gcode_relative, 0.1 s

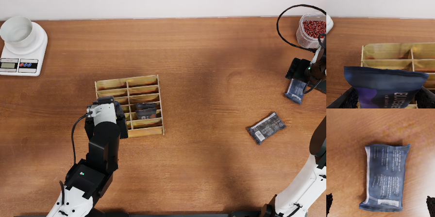R 435 -417 75, 27 -11 -96, -45 -89 -2, 86. L 304 197 180, 91 10 -40, 11 -99 -2, 50. Camera 15 35 901, 37 1 -93, -1 -100 -2

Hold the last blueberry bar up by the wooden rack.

T1 G91 G1 X0.0 Y0.0 Z0.0 A-0.1 B0.2 C-0.1 S86.5
T2 G91 G1 X0.0 Y0.0 Z0.0 A0.0 B0.0 C0.0 S43.3
